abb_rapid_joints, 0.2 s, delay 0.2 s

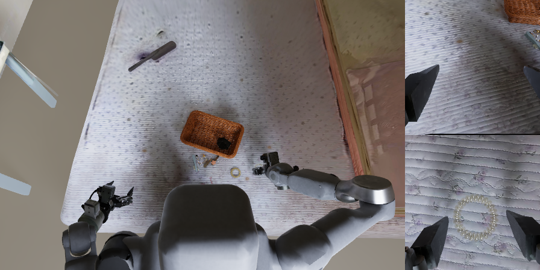R joints 5 31 -86 96 101 -12 27, 456 -278 18, 41 10 -91, 23 -97 0, 67. L joints 115 -75 -72 -135 -20 31 38, 290 340 252, 77 -21 -60, -25 -97 1, 88. Camera -34 6 1380, 44 1 -90, 2 -100 0
T_ROB_R: MoveAbsJ [5.4,31.1,-86.1,95.8,101.1,-12.3,26.8], vmax, fine, tool0;
T_ROB_R: g_MoveTo 67.0;
T_ROB_L: MoveAbsJ [114.8,-74.5,-71.6,-135.1,-19.8,30.6,37.9], vmax, fine, tool0;
T_ROB_L: g_MoveTo 88.2;

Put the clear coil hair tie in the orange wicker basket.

T_ROB_R: MoveAbsJ [4.9,31.7,-86.2,95.0,100.8,-11.8,26.4], vmax, fine, tool0;
T_ROB_R: g_MoveTo 67.5;
